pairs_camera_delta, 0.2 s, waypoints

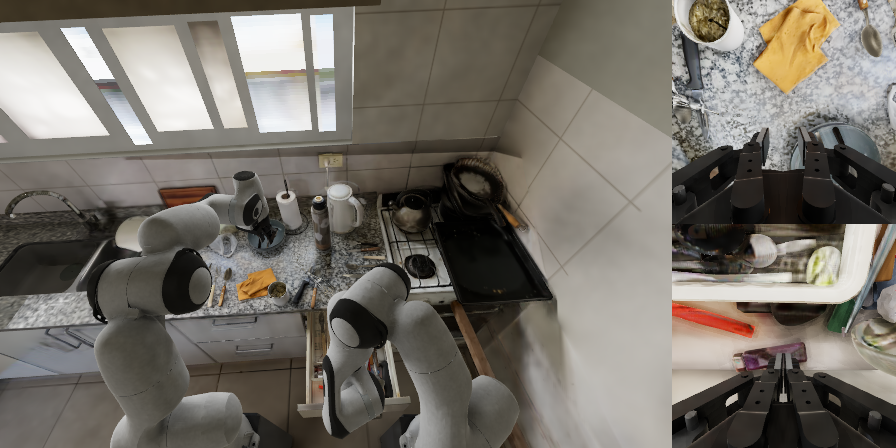R 52 648 1028, 3 75 66, 100 -5 2, 1. L -285 62 1133, 3 66 75, -94 -25 25, 29. Camera 1268, -3 -67 -75

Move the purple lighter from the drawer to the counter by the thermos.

R: position x=-14 y=+8 z=+0 rotation rx=-0.7 ry=+0.8 rz=+0.0 grip=-1 | L: rotation rx=+0.0 ry=+0.0 rz=+0.0 grip=-1
